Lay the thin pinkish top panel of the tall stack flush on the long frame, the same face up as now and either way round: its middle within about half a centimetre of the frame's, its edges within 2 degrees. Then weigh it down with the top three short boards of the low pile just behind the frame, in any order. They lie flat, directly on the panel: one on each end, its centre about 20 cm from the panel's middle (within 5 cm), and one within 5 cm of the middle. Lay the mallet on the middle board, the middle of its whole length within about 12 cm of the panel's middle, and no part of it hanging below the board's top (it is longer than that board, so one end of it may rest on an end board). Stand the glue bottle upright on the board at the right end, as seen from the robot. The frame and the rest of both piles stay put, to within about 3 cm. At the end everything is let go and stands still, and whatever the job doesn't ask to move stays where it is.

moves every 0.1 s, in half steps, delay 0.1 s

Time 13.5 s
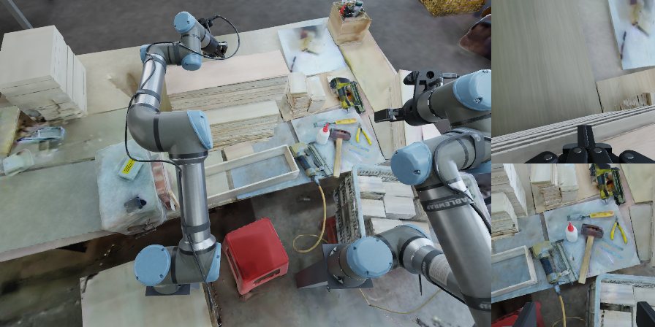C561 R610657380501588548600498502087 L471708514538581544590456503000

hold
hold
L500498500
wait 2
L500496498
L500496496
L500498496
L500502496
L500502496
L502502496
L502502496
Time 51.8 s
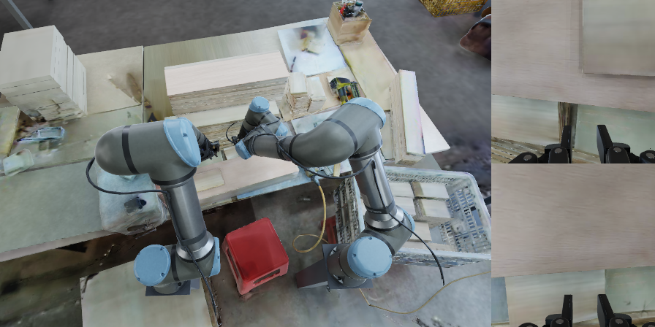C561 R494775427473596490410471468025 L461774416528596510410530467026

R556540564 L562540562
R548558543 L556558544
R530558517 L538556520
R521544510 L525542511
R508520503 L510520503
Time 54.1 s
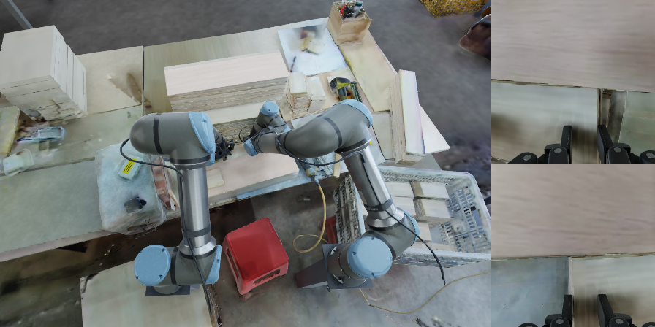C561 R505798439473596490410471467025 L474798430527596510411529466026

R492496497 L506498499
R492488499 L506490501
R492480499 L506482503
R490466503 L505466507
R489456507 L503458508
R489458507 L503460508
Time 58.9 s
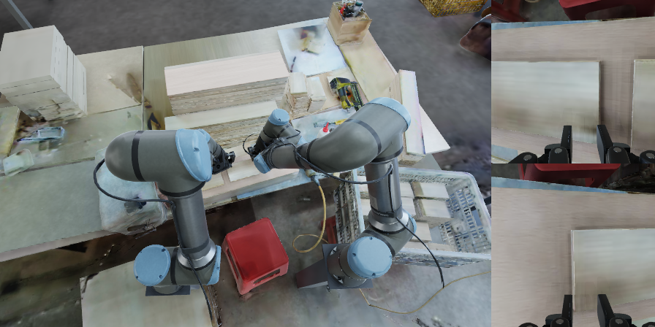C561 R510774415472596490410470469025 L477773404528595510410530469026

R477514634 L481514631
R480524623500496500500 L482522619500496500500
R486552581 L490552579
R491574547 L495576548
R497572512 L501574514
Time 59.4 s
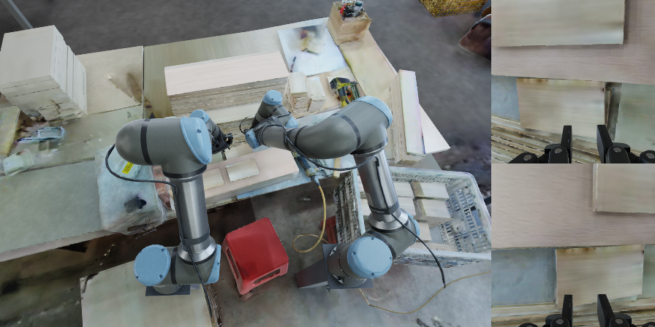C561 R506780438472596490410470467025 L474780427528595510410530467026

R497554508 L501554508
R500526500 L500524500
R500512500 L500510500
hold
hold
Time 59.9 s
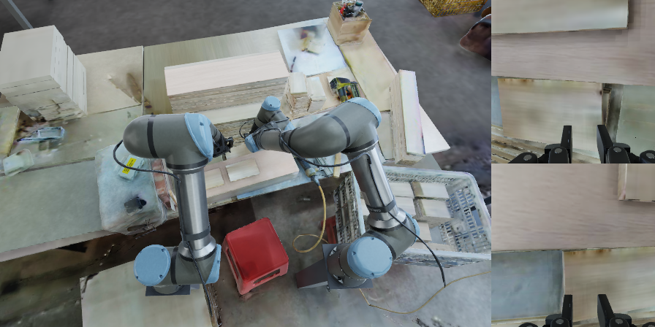C561 R506789439472596490410470467025 L474788428528595510410530467026

hold
R500510502 L500512500
R500522502 L498524500
R500540502 L496542500
R500550502 L494550501
R500546502 L494546501
R500534502 L496534502
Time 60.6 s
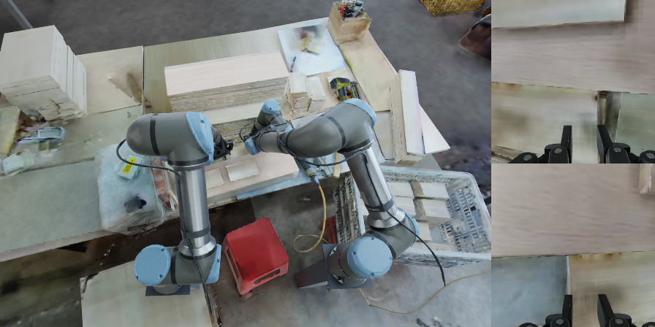C561 R506796439472596490410470467025 L473795428528595510410530467026

R498524500 L500522502
R496520500 L502520502
R492512497 L508512503
R486506497 L512506503
R488502497 L512502505
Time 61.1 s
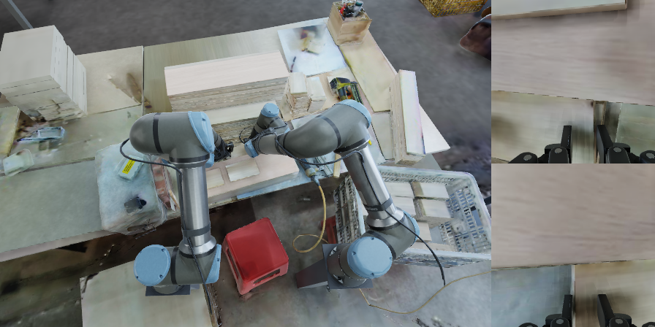C561 R505800439472596490410470467025 L474800429528595510410530467026

R492502497 L508502503
R492500495 L508502501
R492500495 L506500499
R492492497 L506492501
R492482499 L506482503
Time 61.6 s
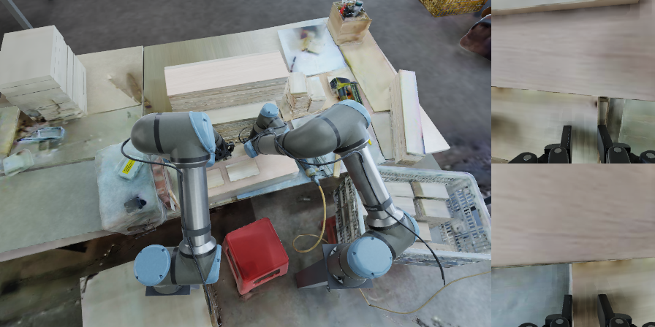C561 R505800439473596490410471468026 L474800429527596510410529467026

R490468503 L505468507
R489456509 L503458512
R489460509 L503462512
R489468507 L503470510
R490482503 L503484506
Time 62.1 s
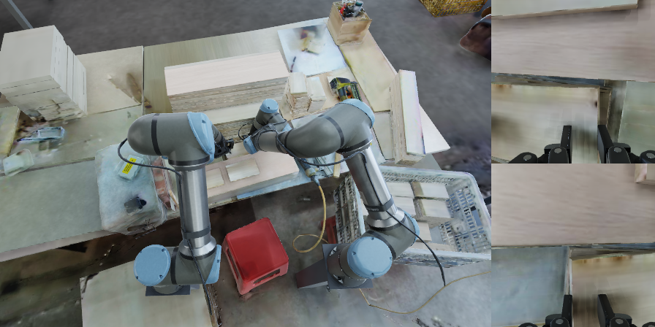C561 R504795440473596490410471468026 L474794430527596510410529467026

R490488501 L504490504
R492492499 L506494505
R492492499 L506494505
R492494499 L506494503
R492494499 L506496503
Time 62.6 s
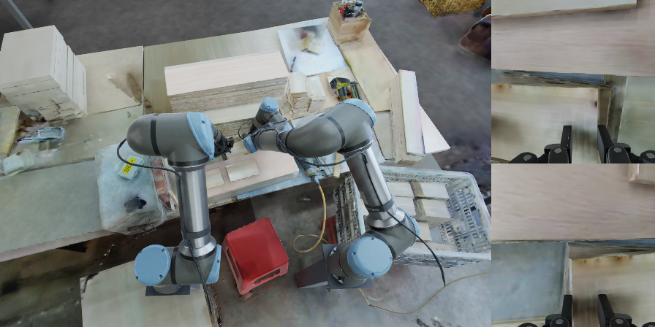C561 R504793440473596490410471468026 L474793431527596510410529467026

R492494499 L506496503
R492494499 L506496503
R492494499 L506496503
R496482500 L510482503
R500468502 L514468503
R512438503 L525440507
R520422502 L533424507
R554422485 L567424493
R580438468 L593440475
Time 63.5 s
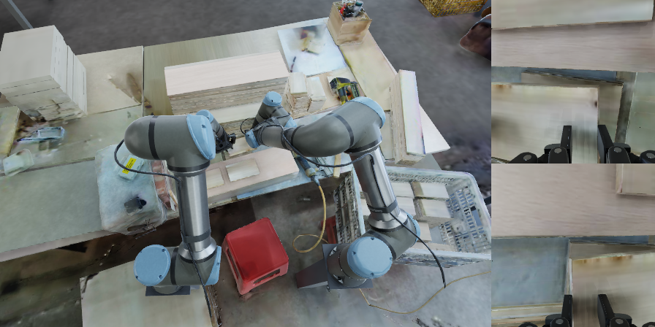C561 R508783441473596490410471468026 L478782431528596510410529467026

R606466448 L621468454
R610482441500502502500 L626484444500504500500
R617496435 L631496438
R617494435 L630494440
R604496442 L620496445
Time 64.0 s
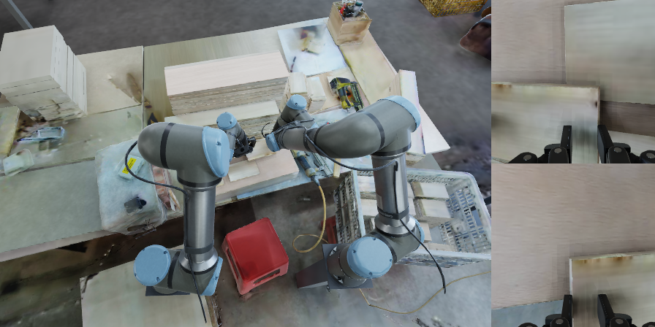C561 R534778429473596490409471469026 L504777420527596509410529468026

R594496447500502502500 L607496452502502498500
R568498458 L582500464
R553500467 L567502470
R526510482 L542512486
R511518491 L525520494
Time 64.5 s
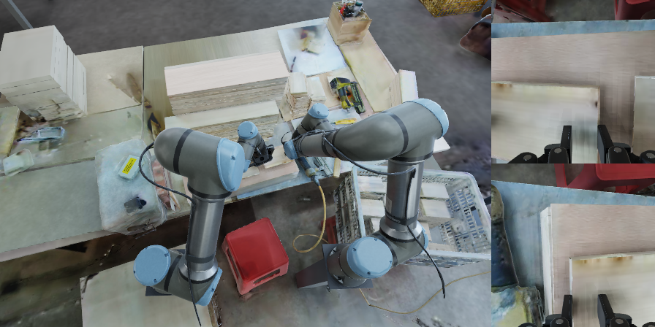C561 R553778419473596490409471470026 L523778410527596509409529469026

R496520498 L510522501
R494518495 L508516501
R492510497 L508506501
R492504497 L508502501
R492500497 L508498501
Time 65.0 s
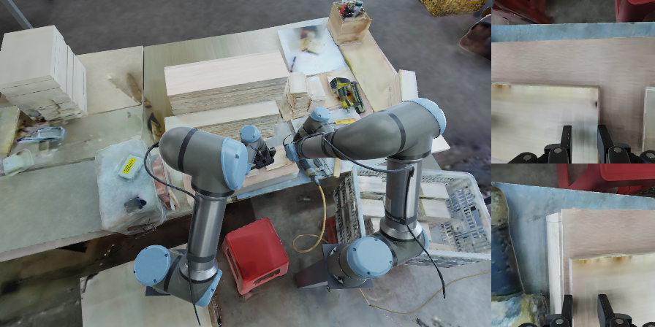C561 R555782419473596491409471470026 L524781410527596510409529469026

R492500497 L508498503
R492500497 L508498503
R492500497 L506498503
R492500497 L506496501
R492500497 L506496501
R498500500 L502496500
R502500500 L498496498
R506498503 L494494497
R508496503 L490494497
R514480505500500500505 L488478499
R516464506500500500505 L486464499
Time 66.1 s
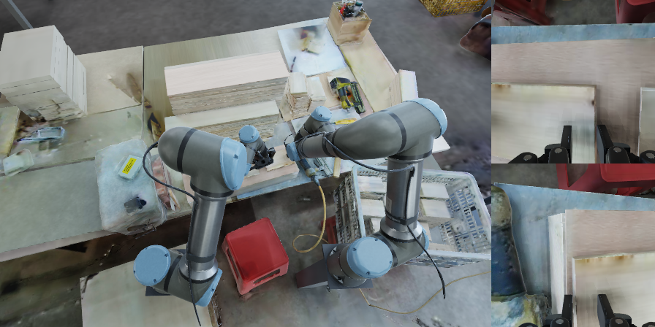C561 R556781419472596490409470470025 L523781409528596510410529469026

R527438511506490497515 L471434493500502500500
R539424514511480493511 L455416488
R550438523524450484517 L428412479498502504500
R554462527532430477508 L412426473497502506500
R551484531539412472512 L401438468497504508500
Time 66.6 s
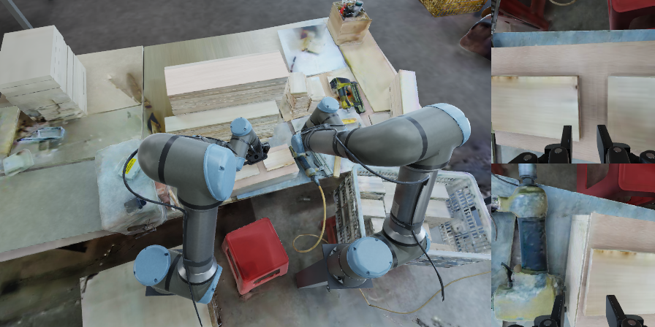C561 R564769422480598494416480450044 L514765406527596509409528470026

R551486529541412470506 L403442468499504506500
R549488531541410470511 L401444468499504508500
R549488529541412470506 L401444468499502508500
R549488529539412468511 L401444468497502508500
R550490527538412466506 L403444468497502506500
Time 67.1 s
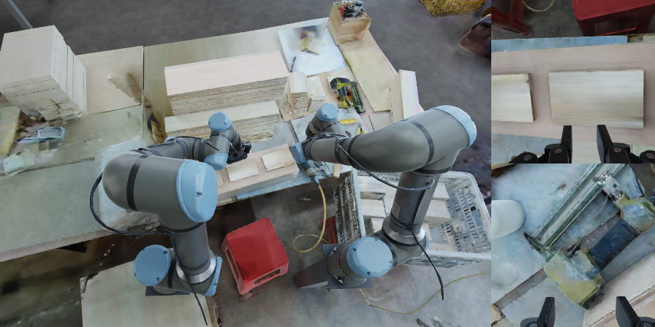C561 R575766429499598520469518407058 L491752399521598507407522472026

R548492525530412457511 L407448469497504506500
R548494523527414450507 L410450471499504506500
R547498517522418442512 L414452471499504506500
R547500513520422438507 L416454474499502506500
R545500510517426431512 L420456474497502506500
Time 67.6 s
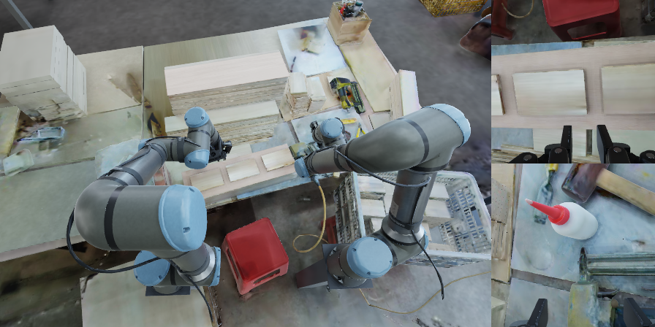C561 R586764434512588545544536418072 L471740392517598505405517474026

R545500510517426429506 L422458474497502506500
R541504512514434435510 L428458475497502506500
R537508514514438441500 L432460477
R532530525510456457506 L430462477499502506500
R529550533507468469500 L426460477499502506500
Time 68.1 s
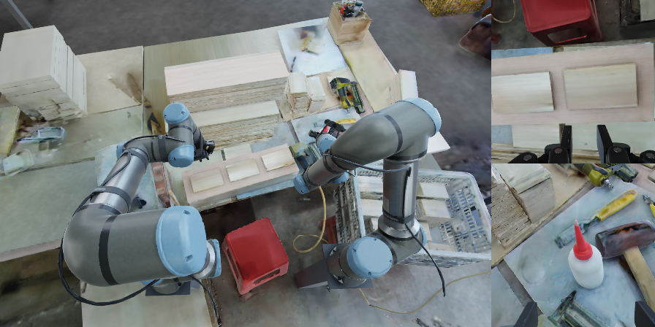C561 R595765437523572566591508459085 L454731386513599503404513476026

R521556534503486486500 L442468480
R514546525501494494500 L459476486
R505524515 L482488496
R503510506 L492494499
hold
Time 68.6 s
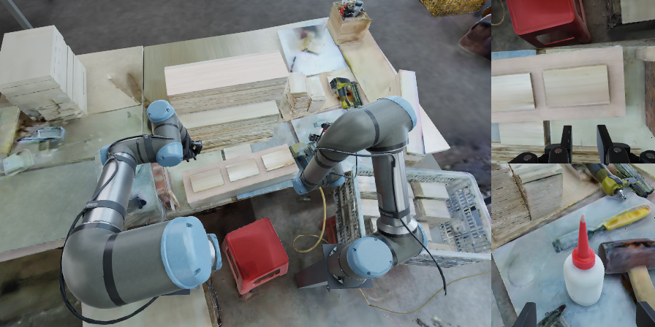C561 R599774443523568569595500469087 L444725383510599502403510476026

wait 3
R505512515
R509526527
R516544544
R517550552
R517544552500500500495
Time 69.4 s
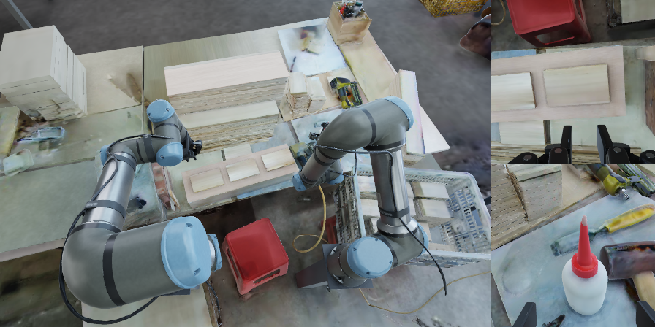C561 R601779448523568569595500469087 L444725383510599503403511476026

R514532542500500500495
R513522533500500500489
R513518531500500500493
R508510521500500500461
R503504508500500500467
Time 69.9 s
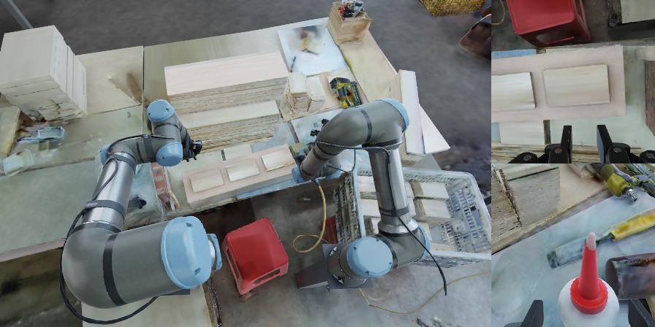C561 R604785458523568570595500469076 L444725383510599503403511476026

R500502498500500500468
R500502498500500500483
R500490498500500500487
R500478500498500500487
R500456500500500500488
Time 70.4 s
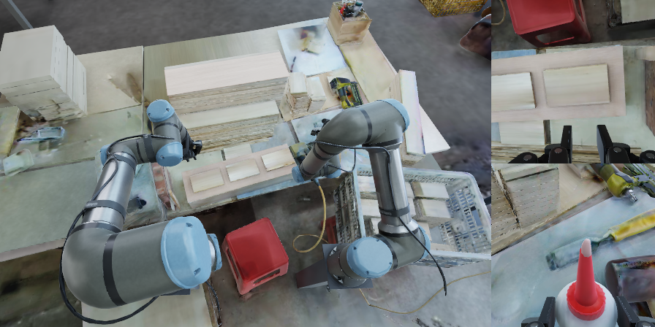C561 R604785458523568570595500468056 L444725383510599503403511476026

R498442502
R500448500
R500460500
R500480500
R500488500
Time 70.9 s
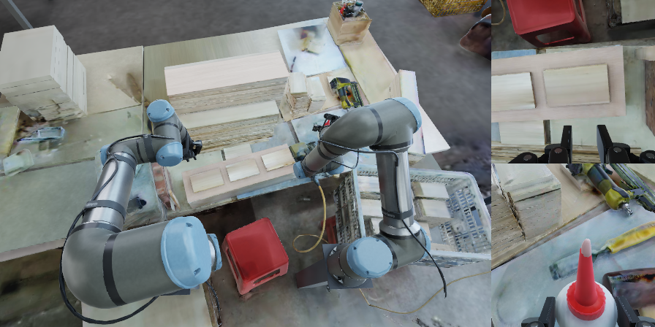C561 R604775458523568570595500469056 L444725383510599503403511476026

hold
hold
hold
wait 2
R494488497500498500490
R489476493500496500490
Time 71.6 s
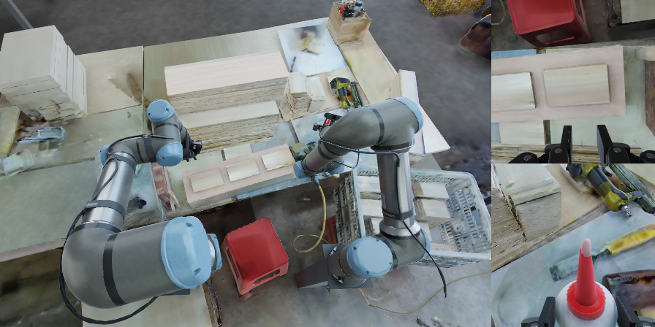C561 R604774458523568570595500469056 L444725383510599503403511476026

R474452483500492500490
R462438476500490500490
R439430462500484500490
R424436452498480500490
R402456438498474500490
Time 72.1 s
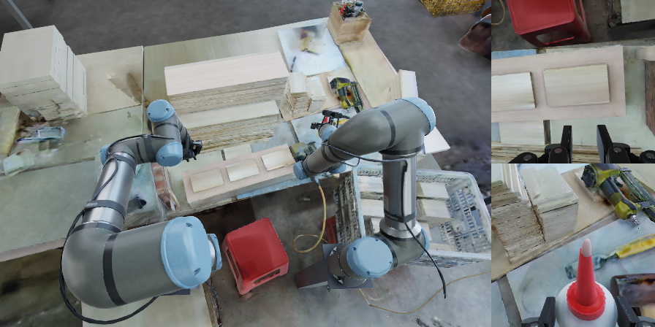C561 R596762453517568571597500476056 L444725383510599503403511476026

R392474431500470500490
R381492424500466500490
R377494422500466500490
R373494419500466500490
R373494419500466500490
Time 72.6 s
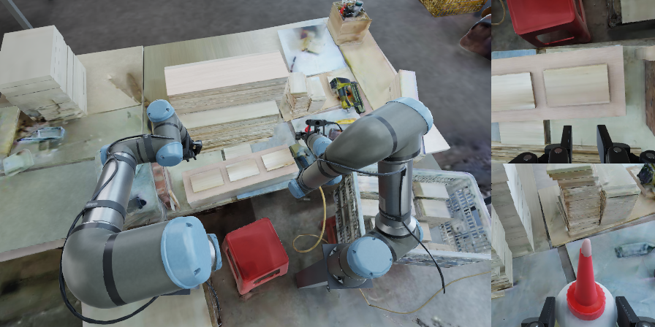C561 R570757436500568573600500500056 L444725383510599503403511476026

R383494424500468500490
R392496429500470500490
R415498443500476500490
R430500455500480500490
R449512469500488500490
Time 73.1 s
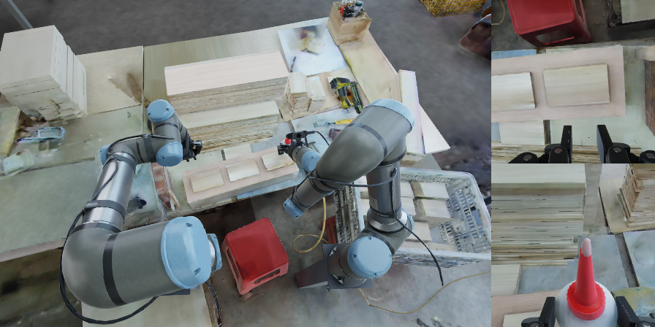C561 R546756420483568571597500523056 L444725383510599503403511476026

R458526474500492500490
R475532484
R487528489
R496522496
R498520498
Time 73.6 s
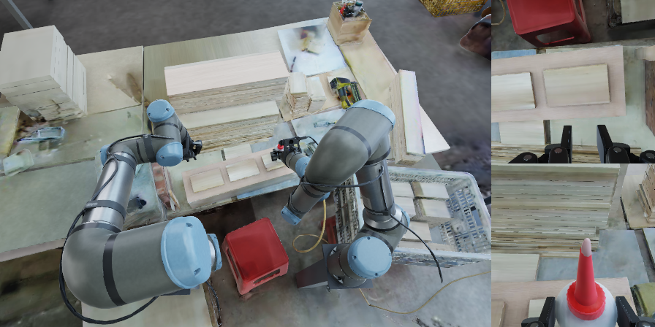C561 R539761416480568570596500528056 L444725383510599503403511476026

R500514500
R500508500
R500508498
R500508498
R500508498
R500508498
R502508496
R502508496
R502508496498498498514
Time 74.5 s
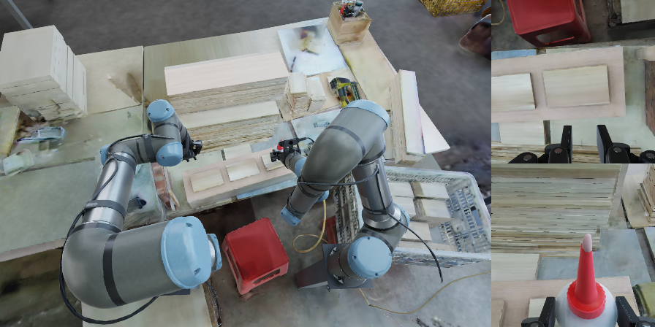C561 R539762416480567571596500527056 L444725383510599503403511476026

R500508496498498498514
R500508496498498498531
R502504498500500500525
R506494484500500500517
R509484469500500500509
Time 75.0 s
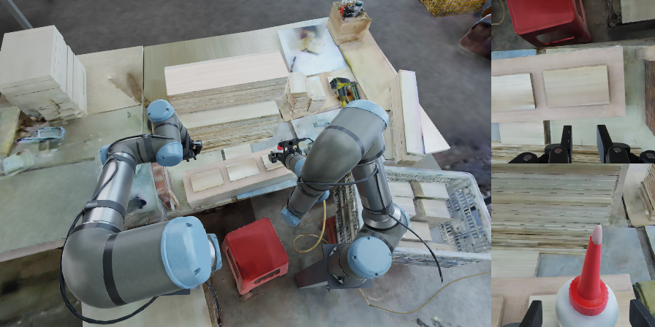C561 R539763415480568570596500528083 L444725383510599503403511476026

R518466443
R523456430
R557460447490506501500
R589472475480512500500
R626484508470520501494
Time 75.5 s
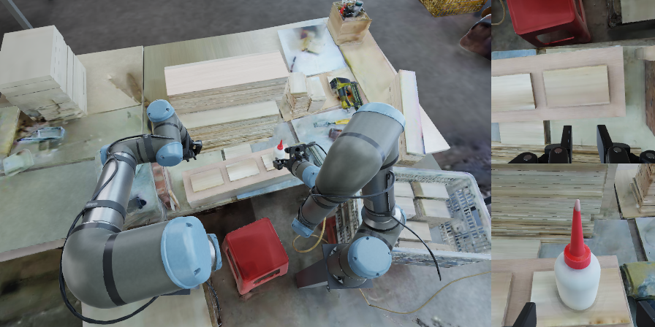C561 R547756404481571568597500526087 L444725383510599503403511476026

R637492521466520499494
R643500542464522500490
R638504552462522500495
R630514569464522500492
R623520578464520498500
